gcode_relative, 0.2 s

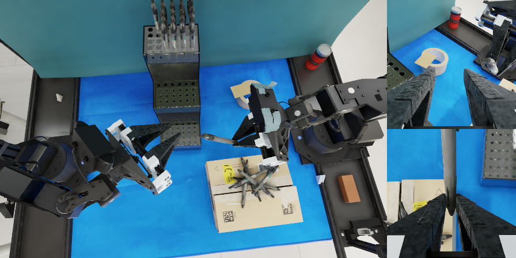R -42 -96 293, -9 69 -72, 99 2 -11, 8. L -27 50 376, 57 -80 -20, -78 -60 19, 26. Camera -146 18 779, 29 -3 -96, -11 -99 0

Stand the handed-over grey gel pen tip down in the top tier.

T1 G91 G1 X14.8 Y5.8 Z23.0 A6.9 B-2.1 C-1.3 S0.0
T2 G91 G1 X-3.1 Y-2.1 Z3.2 A-3.3 B0.1 C1.9 S27.1
